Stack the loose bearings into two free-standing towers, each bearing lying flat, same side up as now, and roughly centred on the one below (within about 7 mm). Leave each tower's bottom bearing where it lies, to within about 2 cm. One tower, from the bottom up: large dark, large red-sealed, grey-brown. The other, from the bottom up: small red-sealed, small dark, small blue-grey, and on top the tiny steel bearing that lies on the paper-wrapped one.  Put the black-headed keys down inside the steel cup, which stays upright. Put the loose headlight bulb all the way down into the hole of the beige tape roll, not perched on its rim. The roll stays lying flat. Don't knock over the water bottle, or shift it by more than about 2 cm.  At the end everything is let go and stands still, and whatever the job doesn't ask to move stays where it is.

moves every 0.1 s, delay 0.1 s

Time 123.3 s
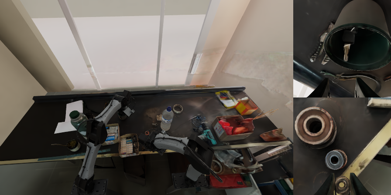C547 R527717323536588531573494431016 L443707399472587541446522418029

R496492505505499500490
R496492506505499501490
R497492505504500501490
R497493504503500501490
R496494504503500502490
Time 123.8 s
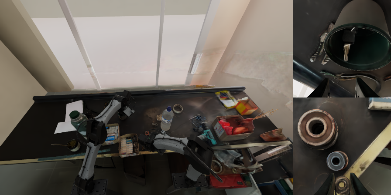C547 R527716324537587533573495432016 L443707399472587541446522418029

R495495504502500502490
R496495502
R497496501
R499498500
hold
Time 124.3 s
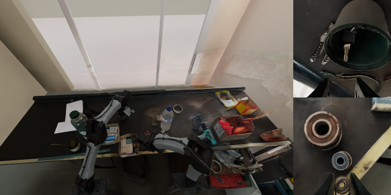C547 R526715325536587535573497432016 L443707399472587541446522418029

hold
hold
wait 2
R504502506500500501490
R508504512501500502490
R509504509
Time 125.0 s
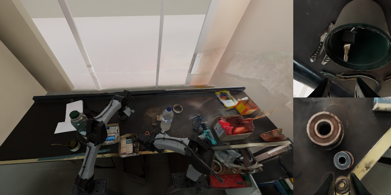C547 R524714327532587537573502431016 L443707399472587541446522418029

R514511503498499497490
R515517499496498495490
R515519499496499495490
R515519499496499494490
R515519497496499494490
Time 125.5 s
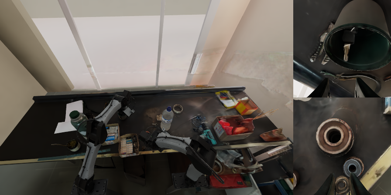C547 R525716329530588538573505432016 L443707399472587541446522418029

R515520496495499493490
R515521496495500493490
R514520496495500493490
R514519495495500494490
R514517495496500494490
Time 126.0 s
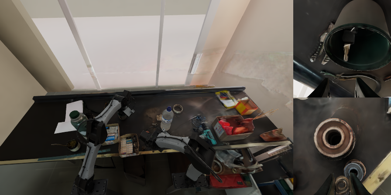C547 R526718330530588538573504432016 L443707399472587541446522418029

R513516495496500494490
R513515495496499494490
R513514495496499494490
R514514494495500493490
R513513495496500494490
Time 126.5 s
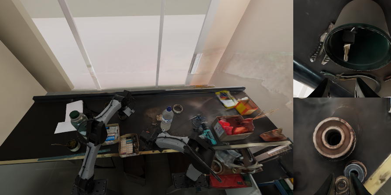C547 R526720330531587538573504432016 L443707399472587541446522418029

R511510496496500495490
R507506497498500497490
R503502499
R501501499
hold
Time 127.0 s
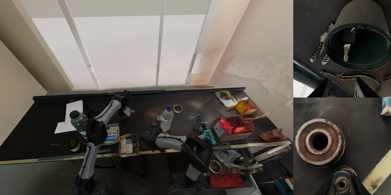C547 R529722329534587535573499432016 L443707399472587541446522418029

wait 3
R499500500500500500506
hold
R499499501500500500514
hold
R496495503502500502505
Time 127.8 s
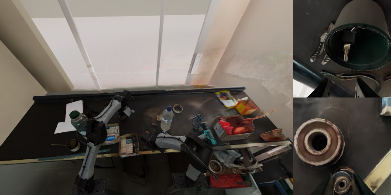C547 R529723329535587535573498432029 L443707399472587541446522418029

R494491505503500504500
R493483505503500505500
R492474506504500506500
R487467509503496507500
R483464511501492508500
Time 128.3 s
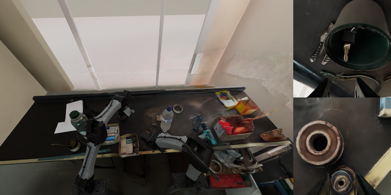C547 R528719329533587536574500432027 L443707399472587541446522418029

R479467512496486508527
R476470512492481509527
R473480511488477508513
R472489509486475506500
R471494509485474506500
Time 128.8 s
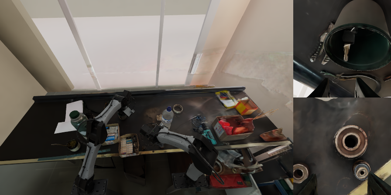C547 R521710334521592534586500448053 L443707399472587541446522418029

R470498509485473505500
R470501509485473506500
R468502510486473507500
R469506510486474508500
R471508509488477507500
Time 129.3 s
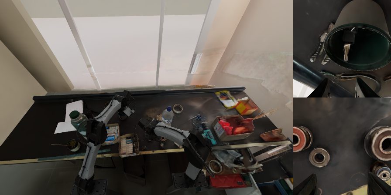C547 R512713339510597521597496476053 L443707399472587541446522418029

R475507507489480507500
R480507504493486506500
R485506503495491505500
R488506502497494505500
R490505502498496504500
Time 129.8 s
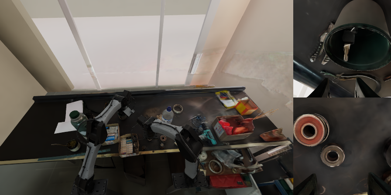C547 R507718340506599513600495493053 L443707399472587541446522418029

R491505502498497504500
R493506501497498503500
R494508500497498503500
R494506500498499503500
R494503500498499503500
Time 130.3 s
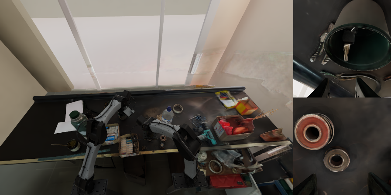C547 R506721341505599512600496495053 L443707399472587541446522418029

R496503498498499503500
R496502499498499503500
R496501498498499503500
R497501497497499503500
R497501498497499503500
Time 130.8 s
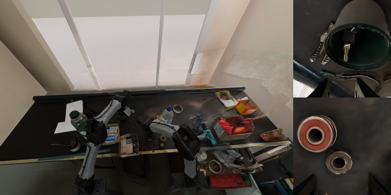C547 R506721341504599512600496495053 L443707399472587541446522418029

R497501498
R498501499
hold
hold
hold
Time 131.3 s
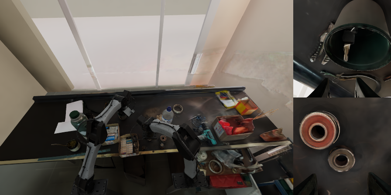C547 R505721340502600509600498496053 L443707399472587541446522418029

hold
hold
R500507503
R500512504
R502512502
R503512499
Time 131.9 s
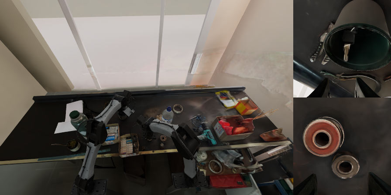C547 R504724342501599510600499496053 L443707399472587541446522418029

R503512499
R503512499
R504512498
R503511498
R503510498
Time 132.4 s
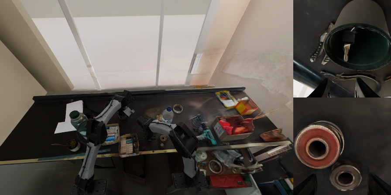C547 R504728343501599510600500496053 L443707399472587541446522418029

R503508498
R503507498
R503506498
R503505497
R503504497
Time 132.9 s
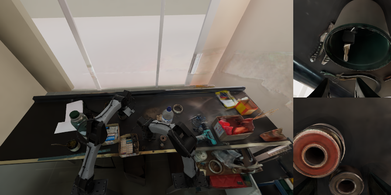C547 R504730343501599510600499496053 L443707399472587541446522418029

R502502497
R502502497
R502502497
R502502498
R501501498
hold
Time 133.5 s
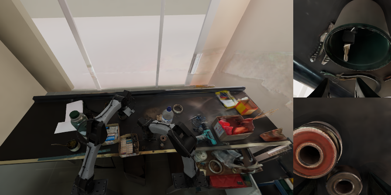C547 R505730342502600510600499496053 L443707399472587541446522418029

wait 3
R500500500501501500468
R500500500501501500468
R500499500501500500485
R500499501501500500489
R500499501501500500489
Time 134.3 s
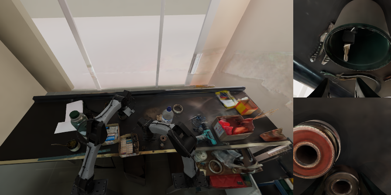C547 R505731342502600510600499496034 L443707399472587541446522418029

R500499501501500500489
R498494503502500501490
R496488506503501502490
R495479507504501503490
R493470509505501504490
R493461509505500504490
R492454510506500505490
R490449512507501505490
R491448510507501505490
R491462511505501503490
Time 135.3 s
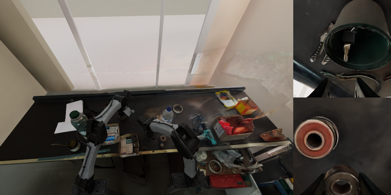C547 R505721342502599510600498495034 L443707399472587541446522418029

R491475512503501502490
R487471517
R483465521
R483472521502500502490
R486482517502499502490
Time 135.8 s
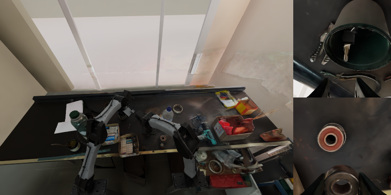C547 R501711346501599511600499495034 L443707399472587541446522418029

R491492511
R493495509
R494498507
R495500506
R496502505
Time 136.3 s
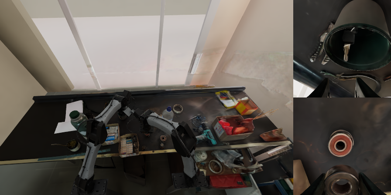C547 R500712347502599511600499495034 L443707399472587541446522418029

R497505504500499500490
R498507503
R499509502
R499509502
R500507500
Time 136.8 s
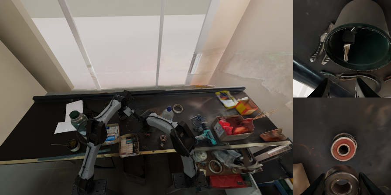C547 R499714349501599511600499495034 L443707399472587541446522418029

R500504500
R500502500
hold
hold
hold
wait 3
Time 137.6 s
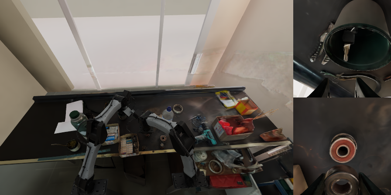C547 R499715348502599510600499495034 L443707399472587541446522418029

hold
hold
R500505506
R501510510
R501510510
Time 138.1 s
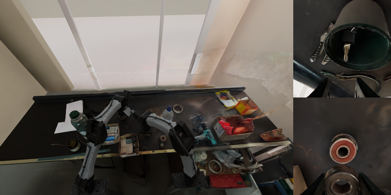C547 R499717349502599510600498496034 L443707399472587541446522418029

R502509508
R501508507
R501509506
R503510504
R504508502
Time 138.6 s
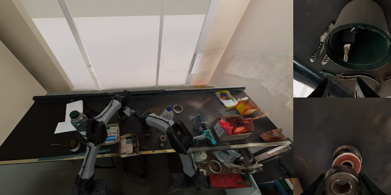C547 R498720352501599511600499497034 L443707399472587541446522418029

R504508501
R504509501
R504509500
R505508499
R505507499
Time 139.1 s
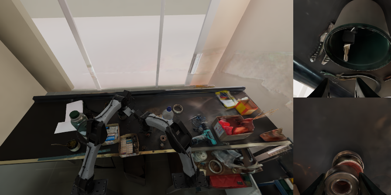C547 R499723352501599511600499497034 L443707399472587541446522418029

R504505500
R504504500
R504503500
R504503500
R504503500
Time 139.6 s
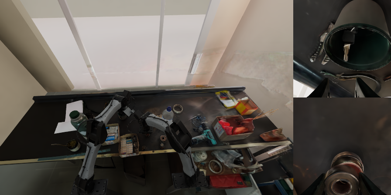C547 R499723353501599511600499497034 L443707399472587541446522418029

R503502499
hold
hold
hold
hold
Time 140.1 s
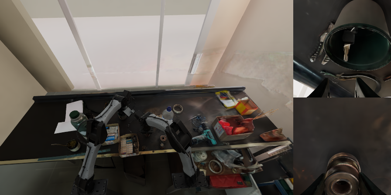C547 R500724352502599511600498496034 L443707399472587541446522418029

R499499500499500500514
hold
R497493503501500501506
R495487505503501503500
R494477506504501503500
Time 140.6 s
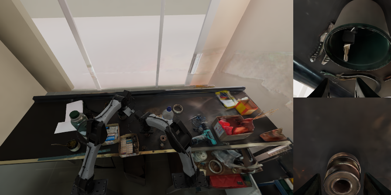C547 R500724352502599510600498496044 L443707399472587541446522418029

R494467507504500504500
R493456508506497504500
R494450509507493505500
R496447509508486504500
R497446509509480504500
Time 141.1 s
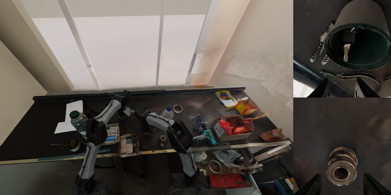C547 R500717353502599511600498501044 L443707399472587541446522418029

R499451508509475503500
R500455507509472502500
R501459508507471501500
R501461508506471500500
R500468509504471499500
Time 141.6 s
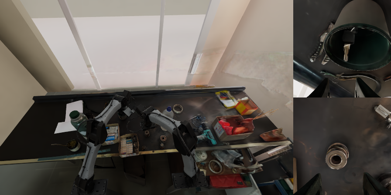C547 R502707354499599514595497532044 L443707399472587541446522418029

R500474509503470498500
R500479510501470497500
R501485510500470496500
R501489511500471495500
R502491511499471494500
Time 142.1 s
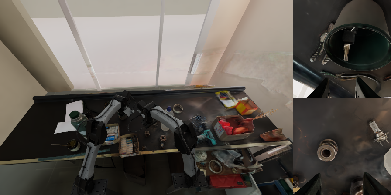C547 R503702357500599513578492562044 L443707399472587541446522418029

R503489511499471494500
R503488513500471494500
R506490514501472492500
R509492515501472490500
R517499519499475487500
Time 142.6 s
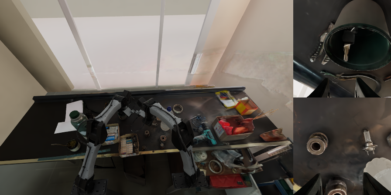C547 R506700361505599510552489585044 L443707399472587541446522418029

R523504523497478484500
R527513524496486483500
R526517523496493484500
R523515520497497487500
R516509516499499490500
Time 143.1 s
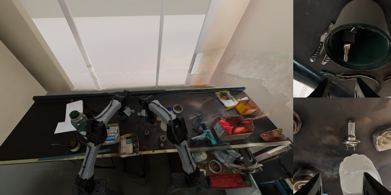C547 R515708368524597503536488593044 L443707399472587541446522418029

R509507512501499494500
R504507509502499496500
R502508507501499497500
R502509505
R502510505
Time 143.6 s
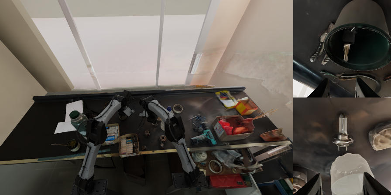C547 R517712370529596502535488593044 L443707399472587541446522418029

R502509504500499498500
R503510502499500497500
R503512501498500497500
R503510502499500497500
R502506502
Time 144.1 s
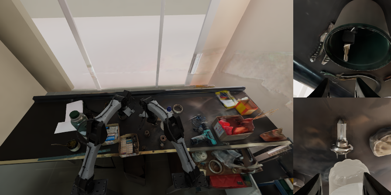C547 R517715371530595501535488593044 L443707399472587541446522418029

R502502502
R502501502
R502501502
R502501502
R501501501
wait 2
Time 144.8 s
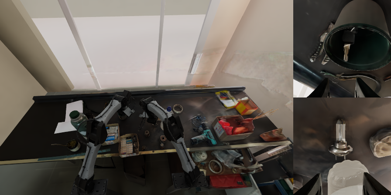C547 R518716371532595501534487593044 L443707399472587541446522418029

hold
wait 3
R500507500500501500500
R500514500500503500500
R502521498499503500500
R503523496498503499500
